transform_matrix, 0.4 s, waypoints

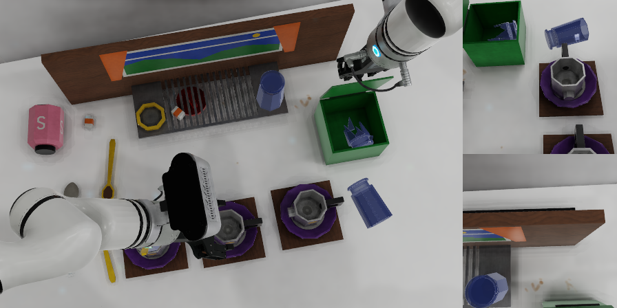R 499 -193 159, 22 0 -97, 2 -100 0, 29. L 320 44 85, 5 -51 -86, -100 -2 -5, 59. Camera 174 51 929, 29 -5 -96, -16 -99 0
right matrix: 0.974 0.017 0.224 0.499 0.017 -1.000 0.001 -0.193 0.224 0.003 -0.975 0.159; gripper: 0.029
left matrix: -0.009 -0.999 0.052 0.320 -0.861 -0.019 -0.508 0.044 0.508 -0.049 -0.860 0.085; gripper: 0.059

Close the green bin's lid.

right matrix: 0.973 0.014 0.230 0.500 0.015 -1.000 0.000 -0.193 0.230 0.004 -0.973 0.158; gripper: 0.013
left matrix: -0.012 -0.998 0.054 0.322 -0.863 -0.017 -0.505 0.044 0.505 -0.053 -0.861 0.085; gripper: 0.060
